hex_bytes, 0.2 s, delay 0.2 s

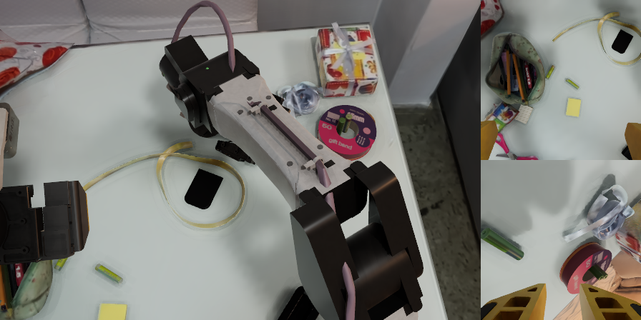R 50 712 421, 46 81 35, 39 -54 74, 23. L -214 485 193, -4 90 44, 100 0 10, 94. Camera 786, 0 89 46, 100 0 0

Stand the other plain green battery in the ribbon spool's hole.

8817B18708CD84065EBF6800800800800800800000
